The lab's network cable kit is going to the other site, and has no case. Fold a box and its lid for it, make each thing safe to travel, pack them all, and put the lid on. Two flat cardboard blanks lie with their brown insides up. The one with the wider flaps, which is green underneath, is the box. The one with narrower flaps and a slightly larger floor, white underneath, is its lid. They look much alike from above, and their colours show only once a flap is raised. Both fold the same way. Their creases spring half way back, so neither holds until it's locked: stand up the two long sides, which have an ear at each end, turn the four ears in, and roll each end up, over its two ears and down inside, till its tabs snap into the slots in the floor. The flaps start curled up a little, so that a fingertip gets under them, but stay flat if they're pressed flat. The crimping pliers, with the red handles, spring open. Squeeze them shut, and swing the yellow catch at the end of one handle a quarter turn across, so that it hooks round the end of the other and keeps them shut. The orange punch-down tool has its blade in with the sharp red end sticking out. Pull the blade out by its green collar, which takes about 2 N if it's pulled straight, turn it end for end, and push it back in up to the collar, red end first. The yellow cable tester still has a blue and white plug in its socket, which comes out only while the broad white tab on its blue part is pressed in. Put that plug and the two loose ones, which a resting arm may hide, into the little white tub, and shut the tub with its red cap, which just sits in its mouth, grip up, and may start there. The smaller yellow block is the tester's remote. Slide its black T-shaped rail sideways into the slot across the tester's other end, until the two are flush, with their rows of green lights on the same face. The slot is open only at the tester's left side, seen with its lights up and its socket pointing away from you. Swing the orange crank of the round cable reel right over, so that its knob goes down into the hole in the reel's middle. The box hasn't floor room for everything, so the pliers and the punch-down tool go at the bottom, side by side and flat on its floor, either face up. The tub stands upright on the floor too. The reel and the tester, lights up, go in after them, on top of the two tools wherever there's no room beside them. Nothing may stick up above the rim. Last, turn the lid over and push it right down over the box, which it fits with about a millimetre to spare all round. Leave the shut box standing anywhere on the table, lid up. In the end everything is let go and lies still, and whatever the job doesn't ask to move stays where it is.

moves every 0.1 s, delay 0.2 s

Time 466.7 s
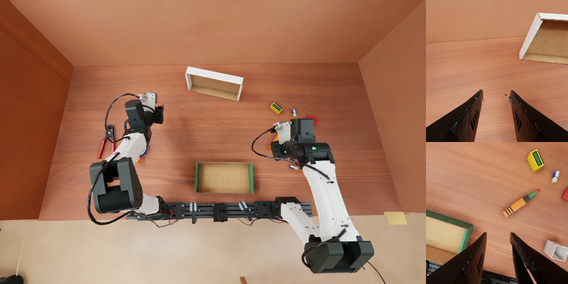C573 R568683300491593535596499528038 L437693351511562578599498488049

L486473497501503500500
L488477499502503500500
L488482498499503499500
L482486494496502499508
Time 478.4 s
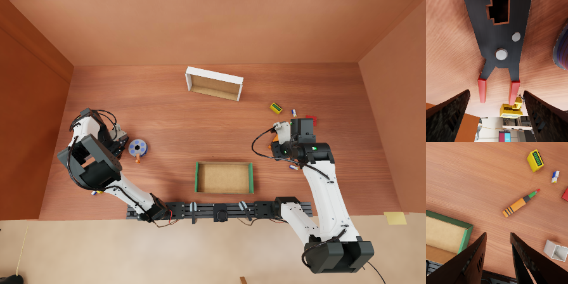C573 R568683300491593535596499528039 L384716298480594473588505452088

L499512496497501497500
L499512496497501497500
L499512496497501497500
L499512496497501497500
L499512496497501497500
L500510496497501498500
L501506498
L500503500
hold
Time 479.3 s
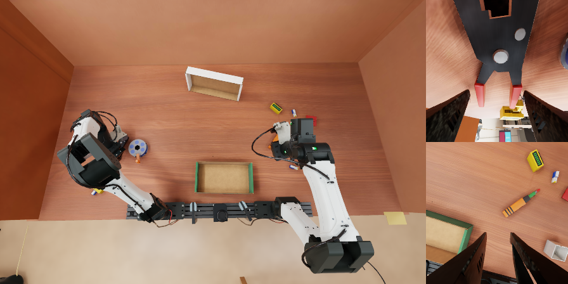C573 R568683300491593535596499528039 L384718297482594470588502452088

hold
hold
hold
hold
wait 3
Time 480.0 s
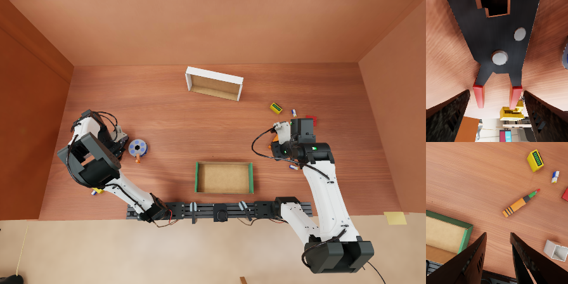C573 R568683300491593535596499528039 L384719297482594470588501452088

L501500500500500499460
L501500500500500499460
L500500500500500500460
L500500501500500500460
L500500501500500500460
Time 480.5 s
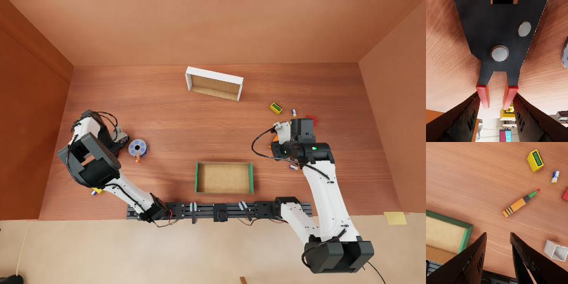C573 R568683300491593535596499528039 L384719297482594469587501452048

L500500501501500500460
L500500501501500500460
hold
hold
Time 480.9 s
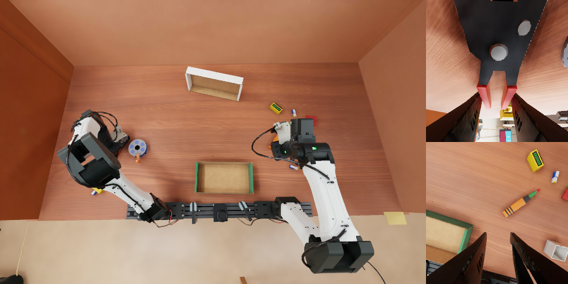C573 R568683300491593535596499528039 L384719297482594469587501452045

L503485502502499500490
L504470504504498500490
L504456508506497501490
L501458512508497503490
L507454516513492503490
L516453515514488502490
L519455514514487501490
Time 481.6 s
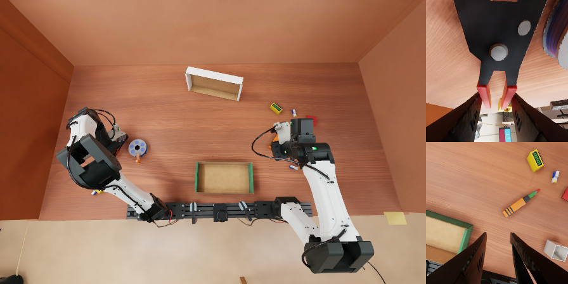C573 R568683300491593535596499528039 L385711297484594469588499453045

L528463514514483500490
L539472511513479498490
L533480508511483498490
R493507506501494504496 L538485509511481498490
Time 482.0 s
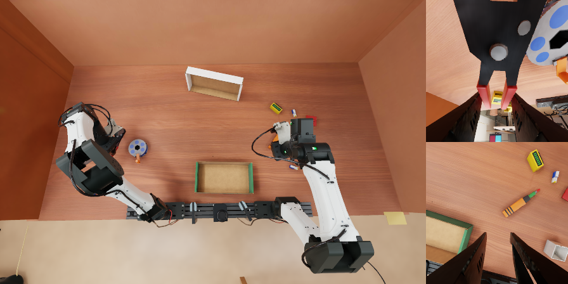C573 R568683300491593535596499528039 L390703298488596474593502464045

R486513511501488507500 L544489510511479497490
R485515508500488507500 L539490509510482497490
R482516506500485508494 L541490510510480496490
R480512510503484509494 L544491509510478496490
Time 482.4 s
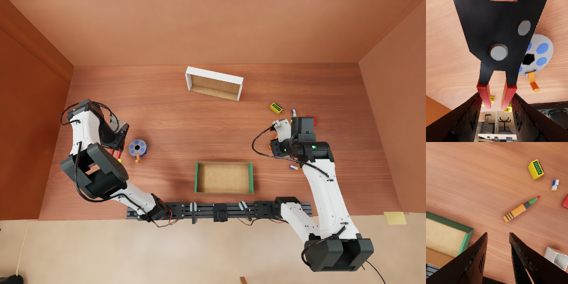C573 R566683303486592537594501533036 L400700301493598480598502479045

R482510510503485508500 L542492509509480496490
R481511509503484508494 L545492511509479495490
R479510511504483509494 L546492511508478494490
R481510508503484508500 L542492509507480494490
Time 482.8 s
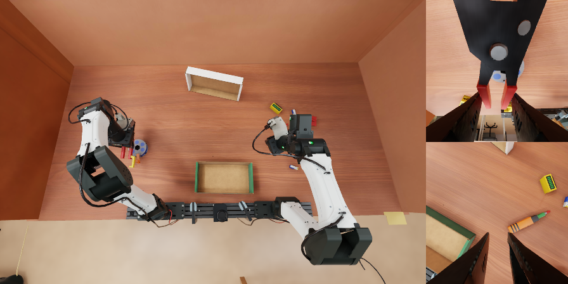C573 R561685309473588540588505548028 L412700304500599485600500498045

R483508507503486508500 L538492508506481494490
R484505508504487507500 L534492507506482494490
R484503510504487507495 L535492507505483494490
R484502511504487507495 L536492507505484494490
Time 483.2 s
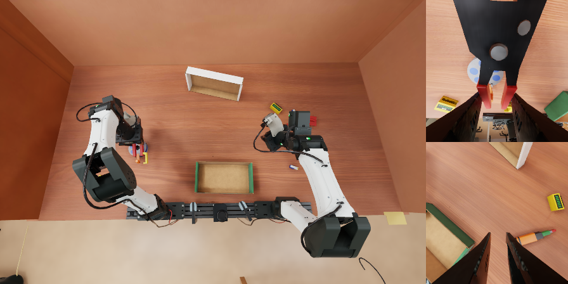C573 R557685313463583541581507559025 L422700307506599488599496512045

R482499516507485508492 L542492508504481492490
R479495521510483509494 L547491508503479491490
R481494519509484508500 L543491507503480491490
R480495517508483509494 L544493509501479491490
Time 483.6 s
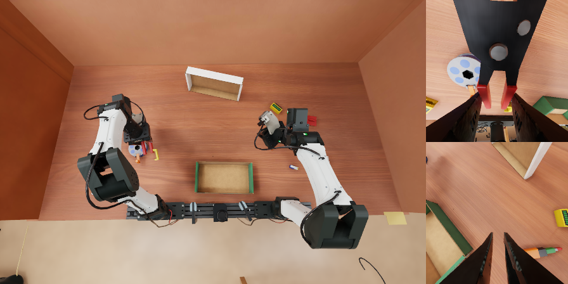C573 R552686318452578540571507570016 L433701310513599490595490528045

R478496517509482509494 L545495511499478490490
R479497515508483509500 L542495510499480491490
R480497512507485508500 L537495511499482491490
R480497511507485508500 L534494511498483492490
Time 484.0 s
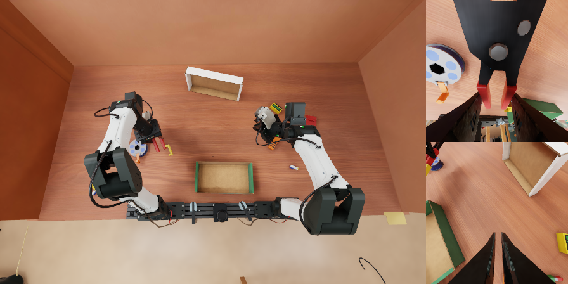C573 R547686324440571538559506581010 L445700313521598492588485544045

R480497511507485507500 L534494512498484492490
R480498511506485507500 L534492515499485492490
R477498513507483509489 L540492516497483490490
R474498516509481510489 L546492516495481489490
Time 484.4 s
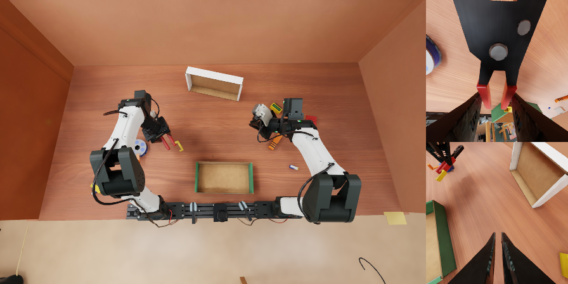C573 R543686327433566535550505587010 L452701314526596492582482555045

R475498512508483509500 L543494513495482490490
R482496505506488506500 L544493512493481490490
R489494499504493504500 L546492513492480489490
R492495499503496503500 L541493512493483490490
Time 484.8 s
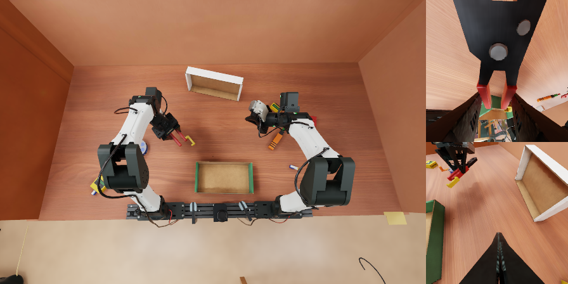C573 R539687332425559529537502593000 L463701318534594492571480567045

R493496498501497502500 L544493511490483490490
R493497498501497502500 L546492511488482490490
R493497498501497502500 L541492509490484491490
R493497498501497502500 L536492505490486492490
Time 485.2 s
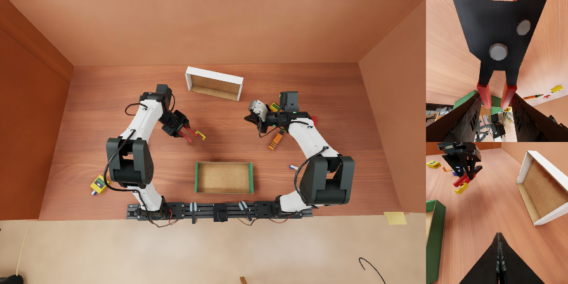C573 R538686333424558529535500594000 L475701321541591490559482579045

R493497498500498502500 L532492505490487493490
R493497498500498502500 L533492506490487493490
R493497498500498502500 L534492504489488493490
R493497498500497502500 L535492504488488493490
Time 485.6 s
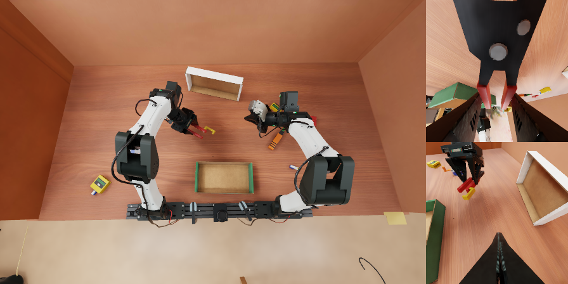C573 R538686333424558529535500594000 L485701324547587487546488588045

R493497498500498502500 L534492504488489493490
R494497498501498502500 L531492502488490494490
R494498498 L527492500490491494490
R494498498 L524492500492492495490
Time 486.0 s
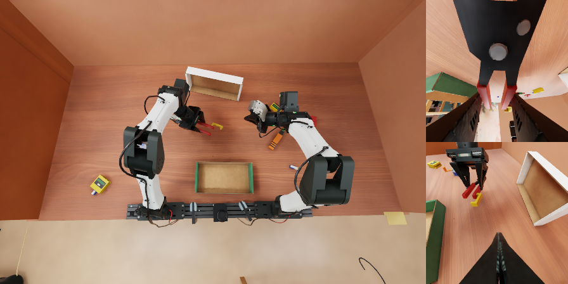C573 R538686333423558528535500594000 L492701326551584484539494592045

R495498498 L521491500493494495490
R495498497 L514492501495495497490
R495498497 L507493501497497498490
R495498498 L502494500498498499490
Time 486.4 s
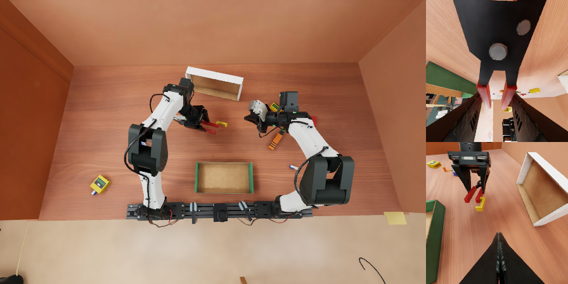C573 R538686333423557529534499594000 L497701327554582482533499595045

R495498498 L499495501499498499490
R495498497 L500496501
R495498497 L501496500
R495498497 L501496500
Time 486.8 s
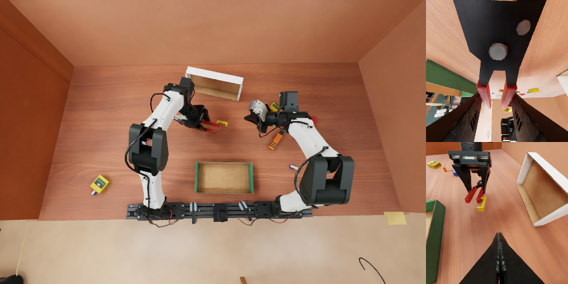C573 R538686333423557529534499594000 L497700327554582482532500595045

R495498498 L501496500
R495498498 L501496500
R495499498 L501496500
R496499498 L501496500
R496499498 L501496501
R496499498 L501497501
R496499498 L501497500
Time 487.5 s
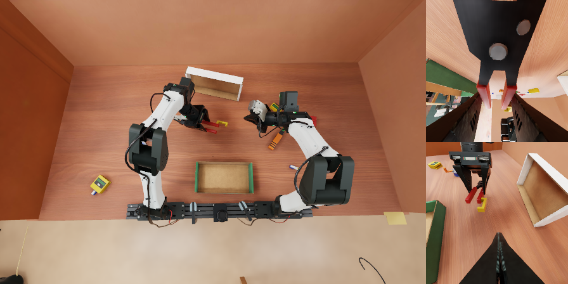C573 R538686333423557528534499594000 L497700327554582482531500595045

R496499498 L501498500
R496499498 L501498500
R496499498 L501498500
R497499499 L501498500
L501498500
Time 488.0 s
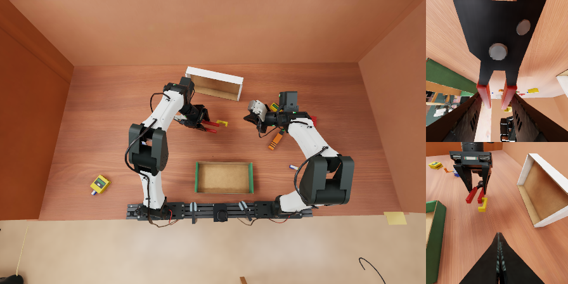C573 R537686332423557528534499594000 L497700327554582482531500595045

L501498500
hold
hold
hold
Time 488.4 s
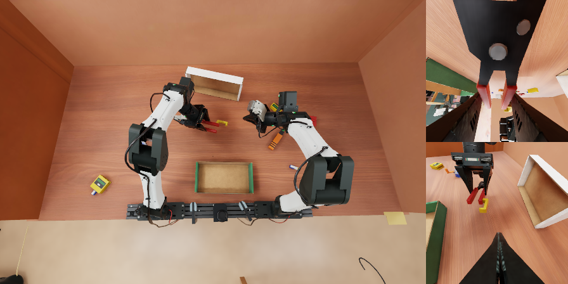C573 R537686332422556528533499594000 L497700327555582482531500595045

hold
R490511500496500500500
R479522500493501500500
R472534499488502500500
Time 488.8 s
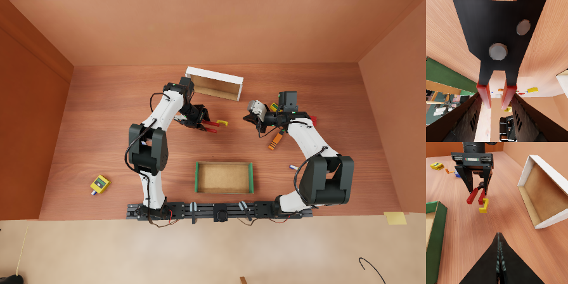C573 R536685333422556528533499595000 L498700327555581482531501595045

R482537496486504499500
R485532500488505498500
R483523506492505497500
R479516498495504498500
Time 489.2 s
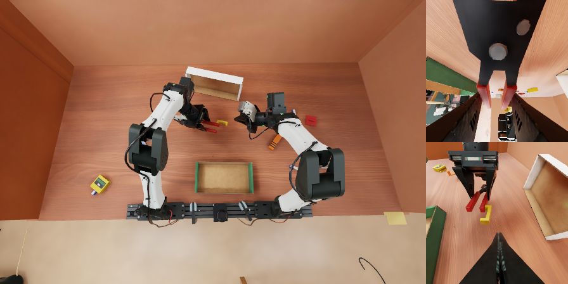C573 R527690333420555524530502595000 L498700327555581482531501595045

R481510489496504498500
R488508478495505497500
R494505472496505497500
R492502473498505498500
